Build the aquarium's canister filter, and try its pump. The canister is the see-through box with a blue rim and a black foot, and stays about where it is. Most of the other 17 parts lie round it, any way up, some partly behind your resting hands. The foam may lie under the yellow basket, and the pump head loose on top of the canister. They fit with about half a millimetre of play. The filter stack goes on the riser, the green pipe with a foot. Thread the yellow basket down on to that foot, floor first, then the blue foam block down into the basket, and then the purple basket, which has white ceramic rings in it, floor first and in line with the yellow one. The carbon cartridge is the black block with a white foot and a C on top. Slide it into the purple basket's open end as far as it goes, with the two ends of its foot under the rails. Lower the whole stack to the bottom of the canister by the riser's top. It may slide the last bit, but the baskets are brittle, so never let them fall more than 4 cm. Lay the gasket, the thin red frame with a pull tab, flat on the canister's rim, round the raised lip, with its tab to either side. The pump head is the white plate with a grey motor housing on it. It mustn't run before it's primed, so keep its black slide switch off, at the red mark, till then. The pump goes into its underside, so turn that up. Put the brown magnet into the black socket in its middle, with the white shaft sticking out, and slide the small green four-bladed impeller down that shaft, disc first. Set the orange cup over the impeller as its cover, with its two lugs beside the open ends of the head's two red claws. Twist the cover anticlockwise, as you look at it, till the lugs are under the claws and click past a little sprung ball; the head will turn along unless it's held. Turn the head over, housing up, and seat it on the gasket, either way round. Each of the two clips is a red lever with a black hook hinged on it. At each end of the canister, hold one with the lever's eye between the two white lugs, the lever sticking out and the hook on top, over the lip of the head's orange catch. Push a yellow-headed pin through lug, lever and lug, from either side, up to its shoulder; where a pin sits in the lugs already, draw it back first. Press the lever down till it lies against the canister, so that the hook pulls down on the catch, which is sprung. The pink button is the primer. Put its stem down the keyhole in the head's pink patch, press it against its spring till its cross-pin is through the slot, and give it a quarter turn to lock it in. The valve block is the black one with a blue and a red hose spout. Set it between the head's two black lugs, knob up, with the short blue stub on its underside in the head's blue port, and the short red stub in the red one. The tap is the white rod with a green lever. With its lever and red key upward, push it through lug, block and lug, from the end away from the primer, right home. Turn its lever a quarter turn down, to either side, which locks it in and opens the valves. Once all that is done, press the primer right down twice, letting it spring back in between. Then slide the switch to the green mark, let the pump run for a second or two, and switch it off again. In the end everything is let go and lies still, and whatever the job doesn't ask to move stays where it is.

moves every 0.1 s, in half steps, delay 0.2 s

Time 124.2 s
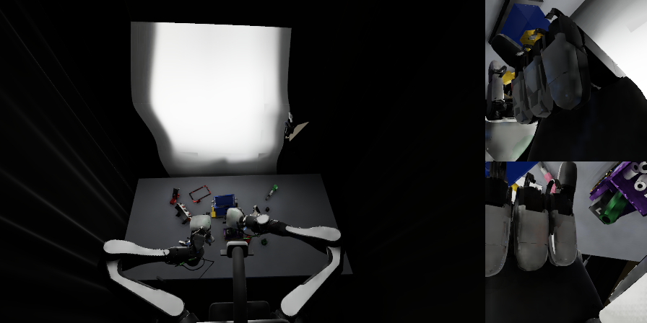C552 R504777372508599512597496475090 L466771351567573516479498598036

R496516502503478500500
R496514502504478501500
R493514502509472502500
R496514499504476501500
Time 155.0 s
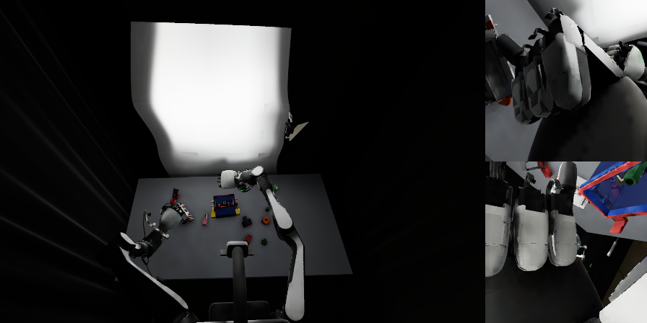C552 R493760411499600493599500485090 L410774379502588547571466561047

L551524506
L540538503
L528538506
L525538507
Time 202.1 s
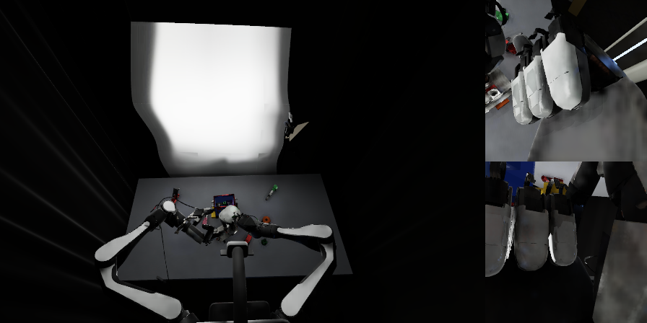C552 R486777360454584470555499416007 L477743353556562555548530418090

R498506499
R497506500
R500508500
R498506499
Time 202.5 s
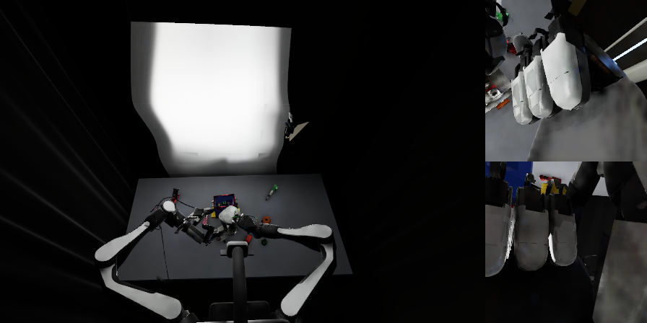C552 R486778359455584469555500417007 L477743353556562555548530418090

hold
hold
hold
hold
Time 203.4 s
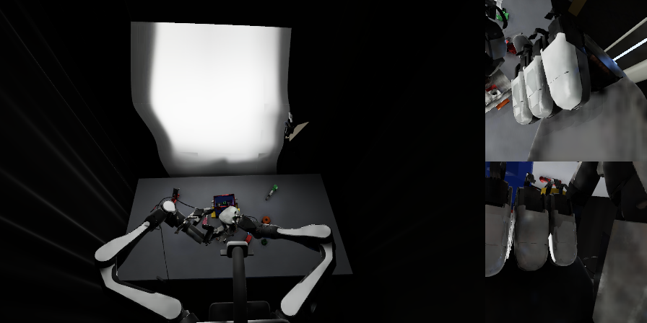C552 R487780360454583469555500417007 L477743353556562555548530418090

hold
hold
hold
hold
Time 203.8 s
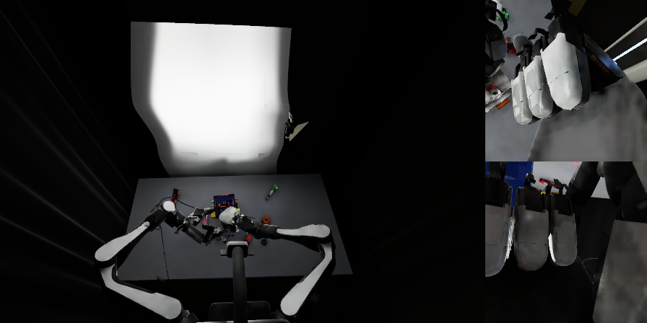C552 R487781360454583469555500417007 L477743353556562555548530418090

R500500500500500500514
R500502500500500500514
R500500500500500500511
R500500500500500500507
R500500500500500500505
hold
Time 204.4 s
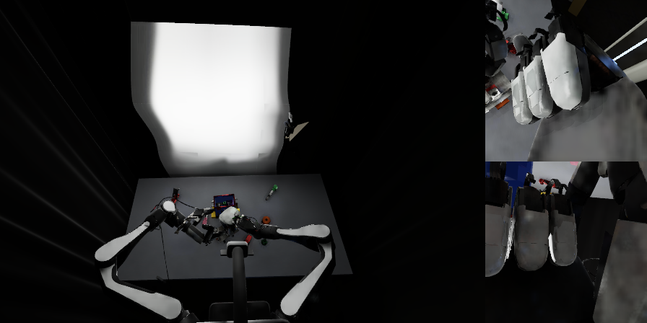C552 R487781359454583469555499417011 L477743353556562555548530418090

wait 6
R506478505
R516458509
R542462507502506501540
R564468506503510502540
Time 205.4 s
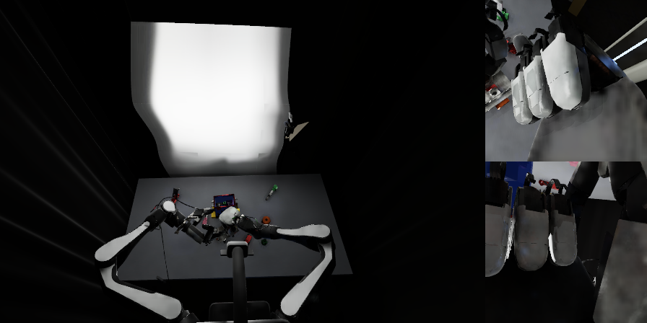C552 R487780359456584468556498417012 L477743353556562555548530418090

R560484500504508498540
R567498498501510496540
R574506491501512496540
R580510488501512496540
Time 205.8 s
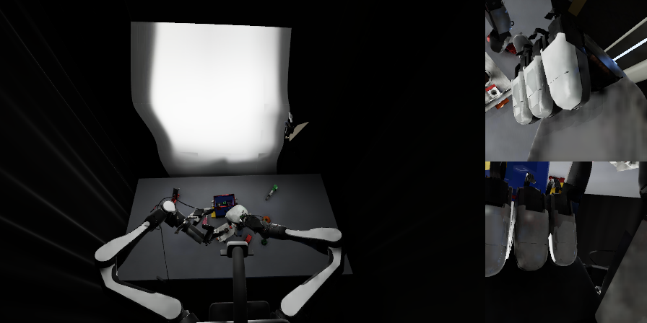C552 R496775360453584472552500414046 L477743353556562555548530418090

R587514488502512494530
R588514489504512495520
R588514486502512494512
R564510491502508494508
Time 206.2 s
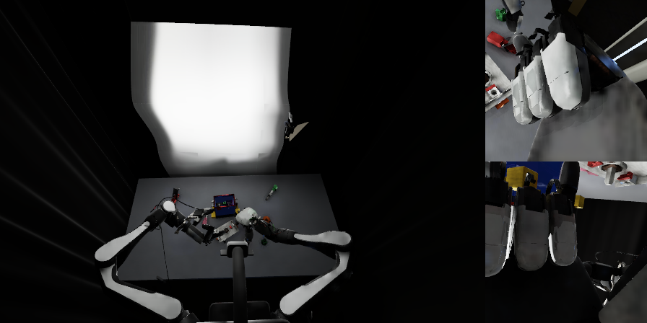C552 R509777357452584474546499411083 L477743353556562555548530418090

R563508493504510495506
R570510490502510497505
R582516482501510496500
R563510490502508494500
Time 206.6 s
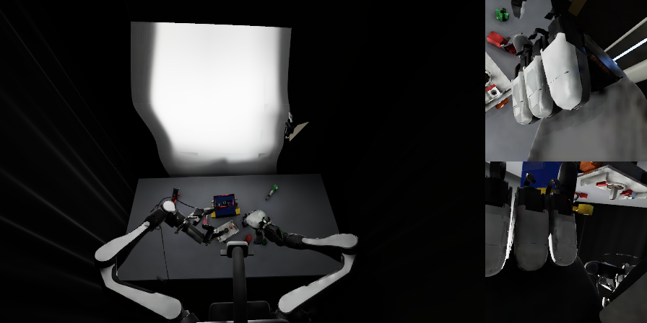C552 R521779355451585478540499408089 L477743353556562555548530418090

R563508493504508495500
R567508488502510497500
R582514482501510496500
R558510489501506496500
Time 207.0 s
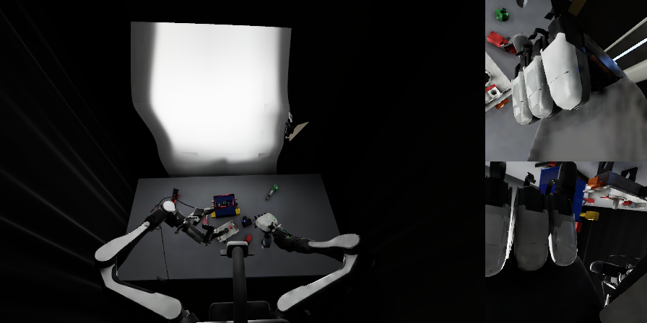C552 R534782352451585481534499406089 L477743353556562555548530418090

R560508493504506495500
R566508492502510497500
R582514487502510494500
R560508493502506494500
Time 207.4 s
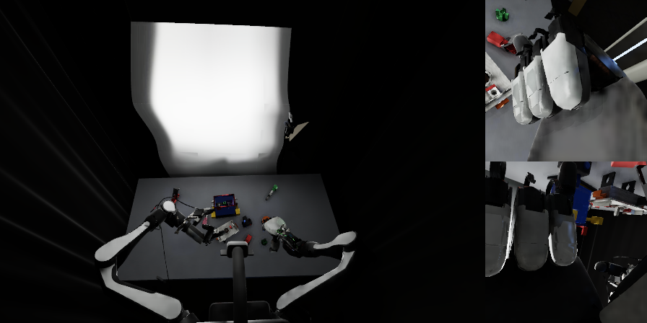C552 R543783349450585484530499405089 L477743353556562555548530418090

R559506492504506495500
R564506488502508497500
R575510484501508496500
R557508491501504496500
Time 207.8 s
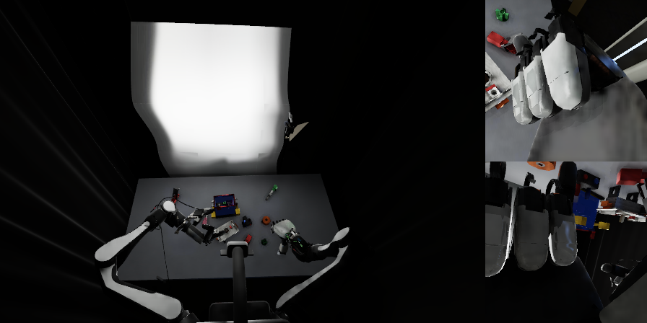C552 R556785346451586487524499403089 L477743353556562555548530418090

R546506492502504497500
R540506493
R540508490500504497500
R533508493
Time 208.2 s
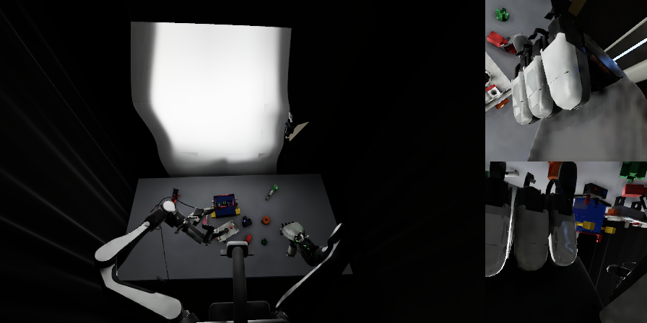C552 R565786345451587490520500402089 L477743353556562555548530418090

R525506494501504498500
R521504496
R516504495
R516504495500502500500
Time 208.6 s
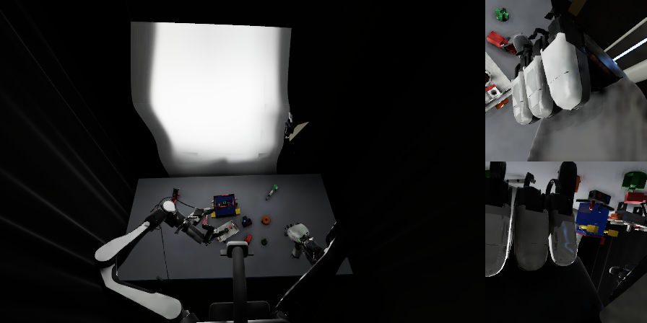C552 R571787343452587491518500402089 L477743353556562555548530418090

R517504498
R518504496500502500500
R511502498
R506502499
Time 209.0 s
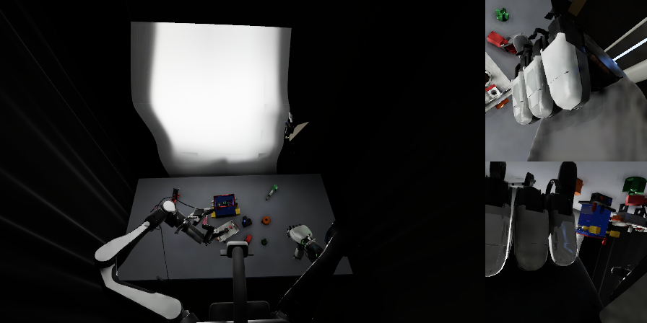C552 R573788343452587491517500401089 L477743353556562555548530418090

hold
hold
hold
R482498504501508498460
R464498511503516500460
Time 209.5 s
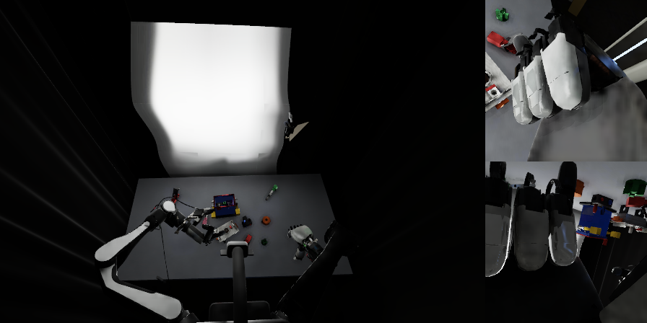C552 R574788343452587491517500401089 L477743353556562555548530418090

R430498512501526506470
R412498516503532510487
R422496511502522511500
R417496507500522513500
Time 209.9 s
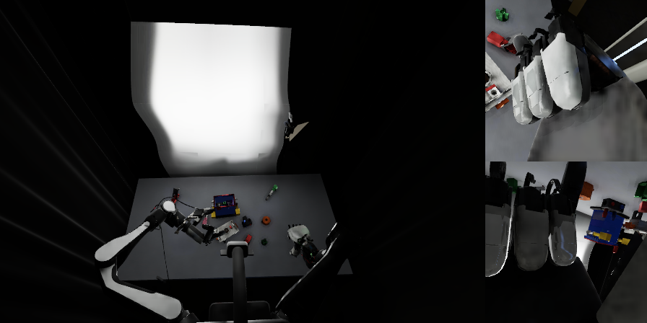C552 R570789345455589500503502400055 L477743353556562555548530418090

R416498512501526508500
R424496510500520510500
R414496505499520512500
R421496505498524506500
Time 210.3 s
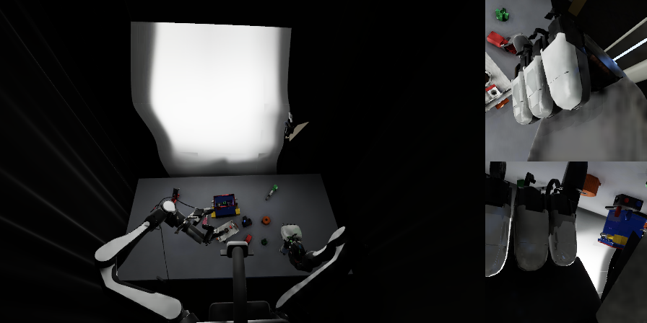C552 R559789347454588508486502401054 L477743353556562555548530418090

R425494506500518510500
R426500504500512510500
R445506506499514504500
R448504509501514506500
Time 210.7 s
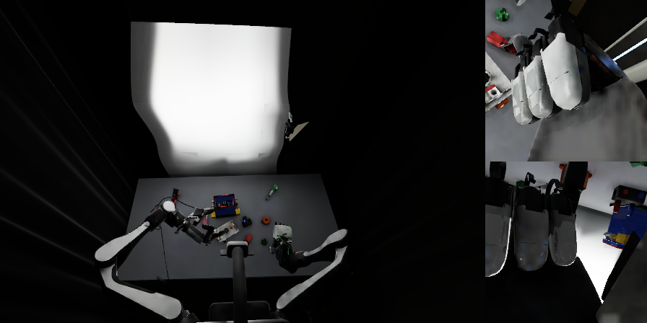C552 R547789347454588514472500404054 L477743353556562555548530418090

R454504508501510506500
R467508507
R477510507
R485512506
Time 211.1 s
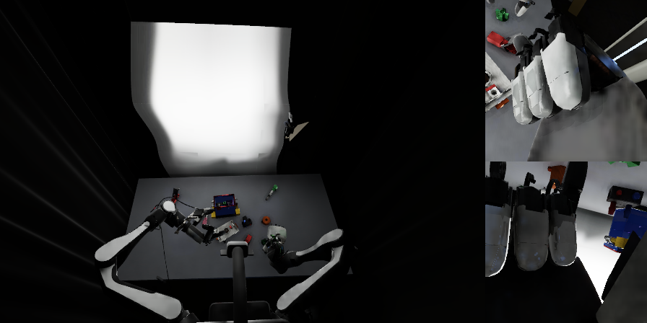C552 R541791347454587516465499406054 L477743353556562555548530418090

R488512506
R491512506
R492512504
R493508502502498501460
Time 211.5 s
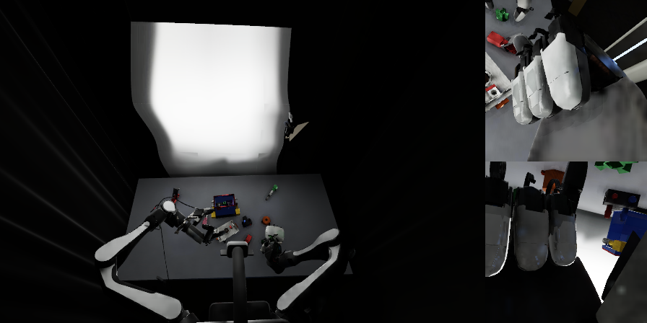C552 R539793348454587517464499407054 L477743353556562555548530418090

R497504500500498500460
R500502500500500500460
R500500500500500500475
R500500500500500500475
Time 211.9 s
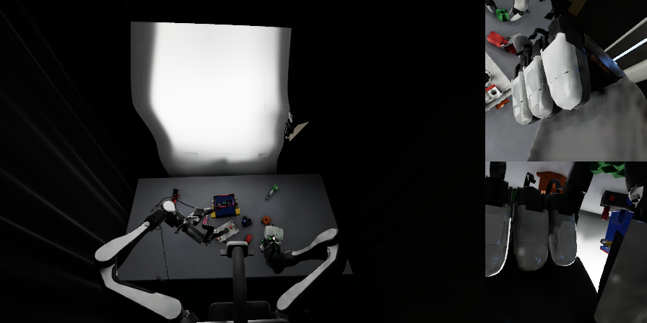C552 R538795349453587517465500406029 L477743353556562555548530418090

R500500500500500500475
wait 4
R499472502500498500490
R499444502500496500490
R490414507500486503490
R482394517504476505490
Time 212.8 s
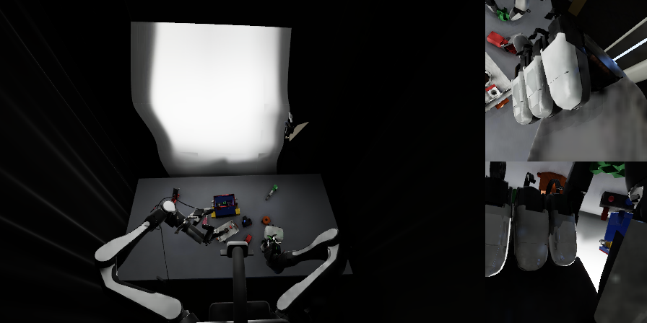C552 R539792347454588514466498406029 L477743353556562555548530418090

R465404519502470507490
R453418519502468507490
R435444523502470507490
R421462521502472507490
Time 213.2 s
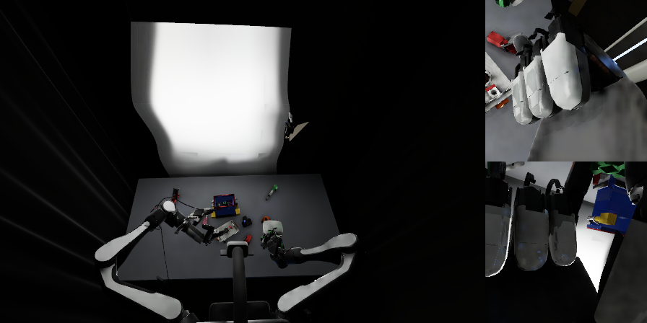C552 R535778349452588507482498402029 L477743353556562555548530418090

R424474520500476507490
R419478521500476507490
R416480524502474507490
R412480524502474507490
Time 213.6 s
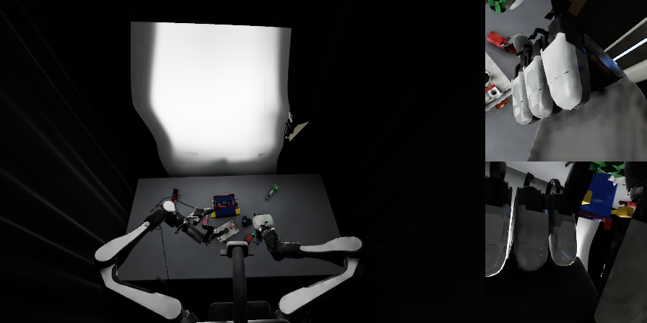C552 R523772352451587497500497400029 L477743353556562555548530418090

R411482521500474507490
R409480521500474507490
R411480521502474507490
R410482522501472508490
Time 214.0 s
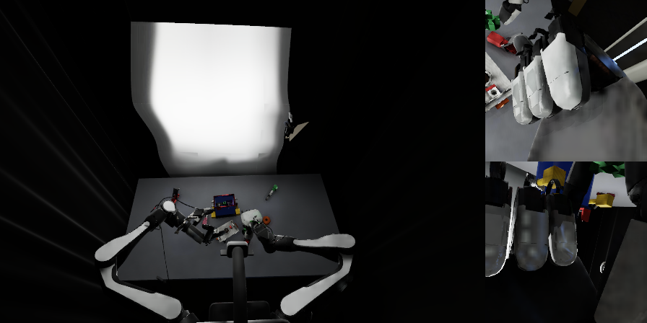C552 R510771355451586488517496402029 L477743353556562555548530418090

R416484519500472507490
R427484517501476506490
R438488516502474507490
R448492513502474507490
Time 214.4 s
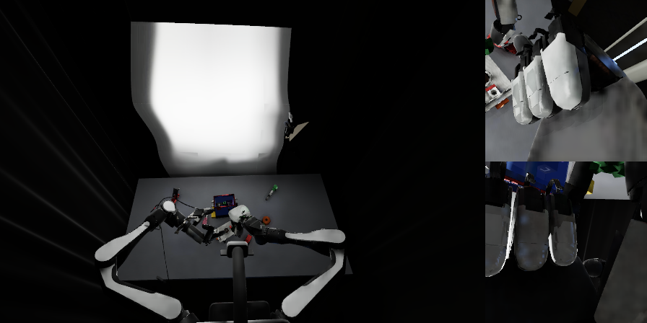C552 R495769358453585479536496407029 L477743353556562555548530418090

R458494513501478506490
R472492511501486506490
R482498507502490504490
R492504504502492501490
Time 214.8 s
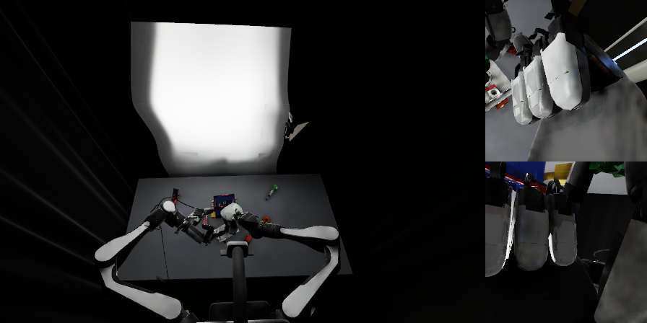C552 R489770359454585472548497412029 L477743353556562555548530418090

R496510502499492502490
R497512500499494502490
R500516500500494500490
R501518498500494500490
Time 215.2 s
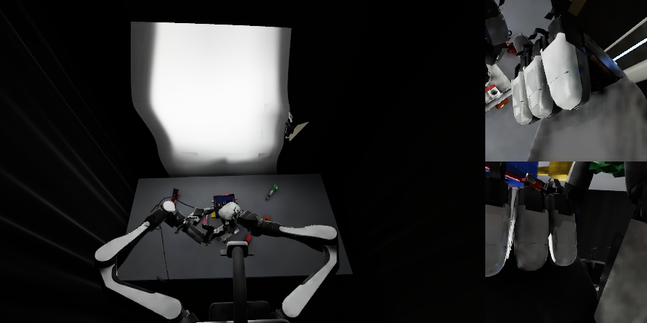C552 R487770360454584470553499415029 L477743353556562555548530418090

R500512497
R501506498
hold
hold
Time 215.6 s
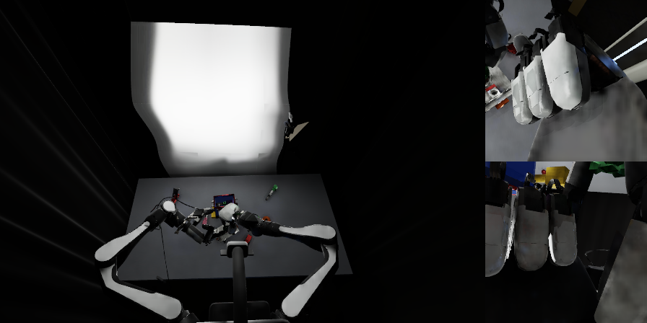C552 R487773360455584469555498416029 L477743353556562555548530418090

hold
R503502502502496501490
R507504508503494502490
R510506507
R508504506
R505500504
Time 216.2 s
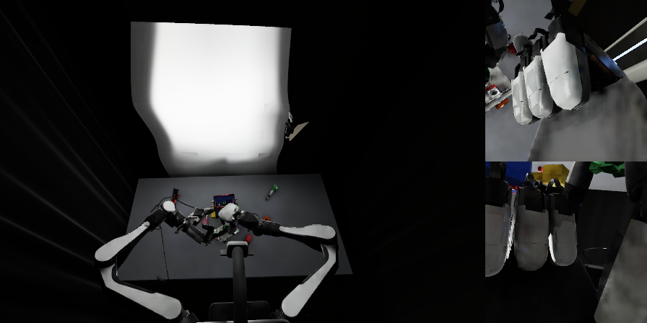C552 R487773360455583468558500418029 L477743353556562555548530418090

hold
hold
hold
R498504499
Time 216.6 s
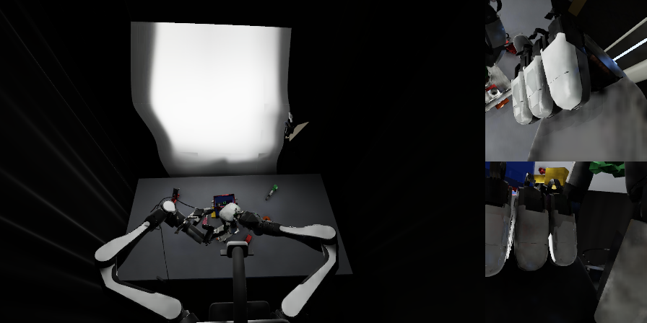C552 R487773361455584468558500418029 L477743353556562555548530418090

R495508496
R497510498
R500510500
R500510500
R500510500
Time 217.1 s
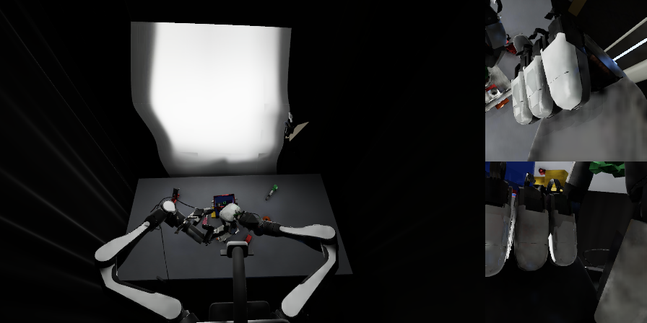C552 R487774361455583468558500418029 L477743353556562555548530418090

R500510500
R500510500
R500508500
R500506500
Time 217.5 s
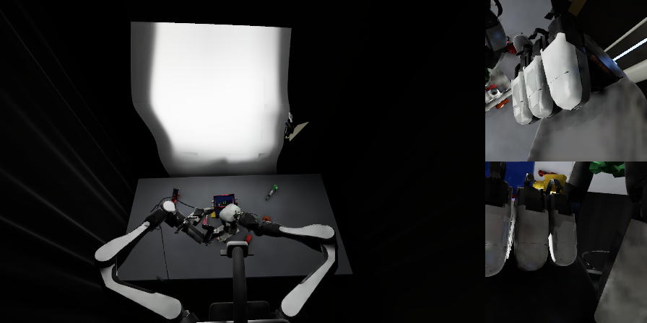C552 R487776361455583468558500418029 L477743353556562555548530418090

hold
hold
hold
R500506500
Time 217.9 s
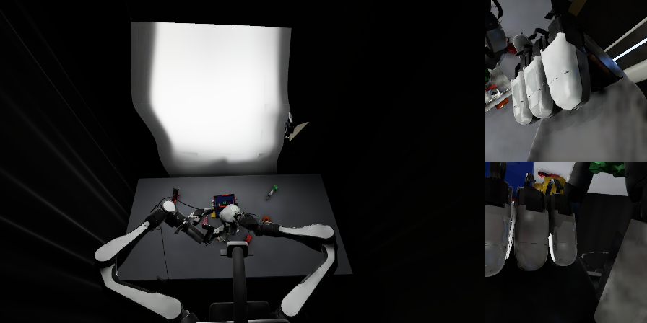C552 R487776361455584468558500418029 L477743353556562555548530418090

R500512500
R500514500
R500514500
R500510500
R500508500
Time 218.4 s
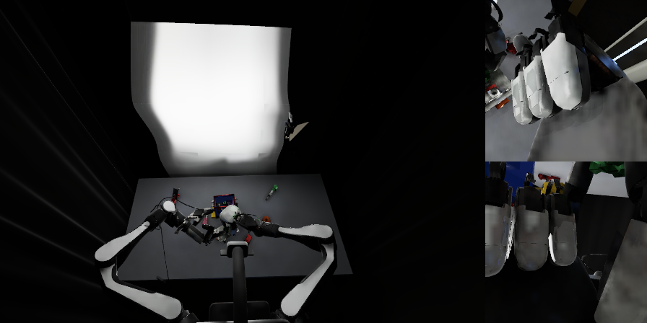C552 R487778361455584468558500418029 L477743353556562555548530418090

R500506500
hold
hold
hold
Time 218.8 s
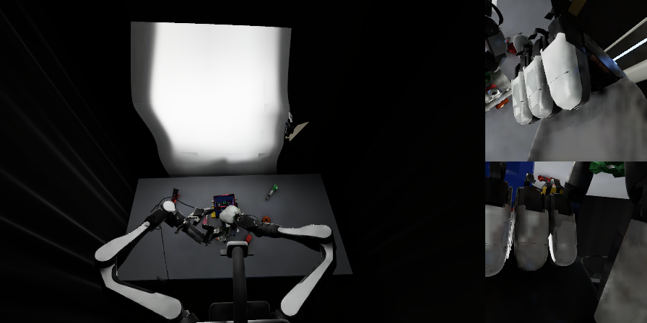C552 R487779360455584468558500418029 L477743353556562555548530418090

hold
R500500500499500502520
R500500500499500502520
R502500501500500500517
R502500501500500500510
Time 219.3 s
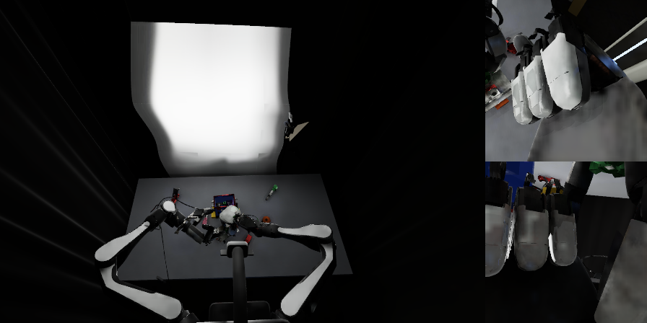C552 R487779361455583468557500418030 L477743353556562555548530418090

R501500498500500500507
R500500500500500500506
R498500499500500500505
R498500499500500500505
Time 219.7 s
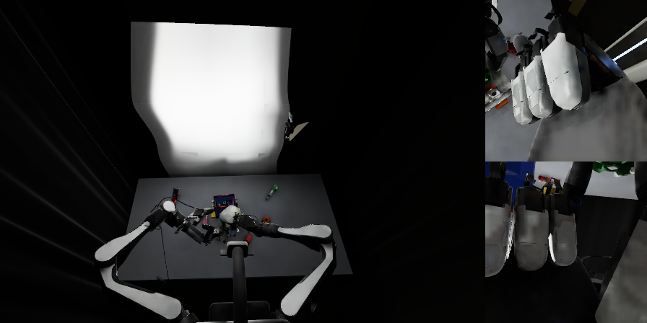C552 R487780361455583468557500418038 L477743353556562555548530418090

R500498500500500500505
R500498500500500500505
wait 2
R505478504
R510458507
R510438510504498505540
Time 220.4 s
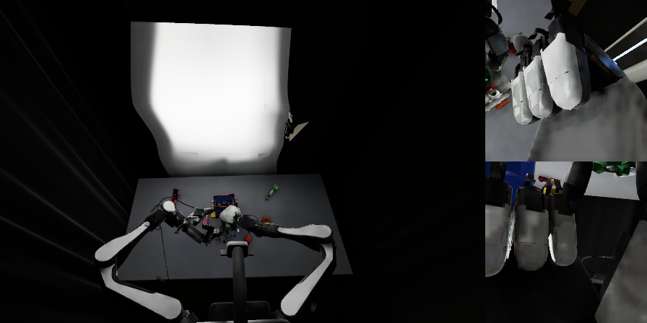C552 R488780360456584468558499418039 L477743353556562555548530418090

R510426513506498512540
R518438506506496512540
R526452502504494511531
R536474492501492506522
